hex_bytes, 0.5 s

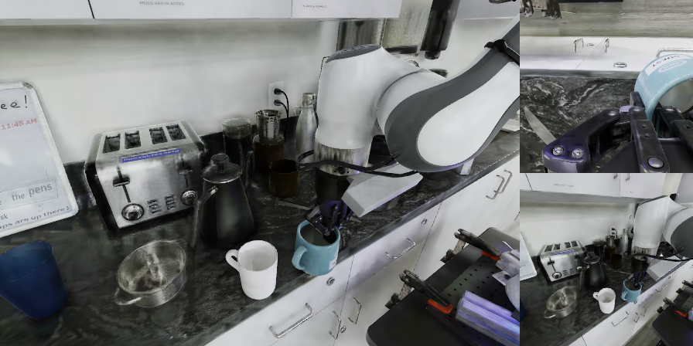R 137 372 387, 5 100 2, -85 5 -52, 10. Camera 434, -1 49 87, 100 3 0

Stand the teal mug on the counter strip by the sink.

78E4664278017EE810FFE
